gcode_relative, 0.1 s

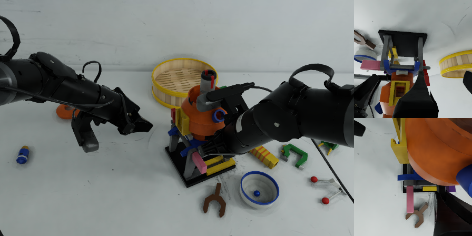R 363 -78 117, 46 21 -87, 42 -91 0, 10. L 433 97 133, 35 -61 -71, 86 51 -1, 63. Camera 14 19 515, 74 -1 -67, 0 -100 1

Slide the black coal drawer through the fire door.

T1 G91 G1 X1.3 Y0.5 Z0.1 A0.0 B0.0 C0.0 S7.4
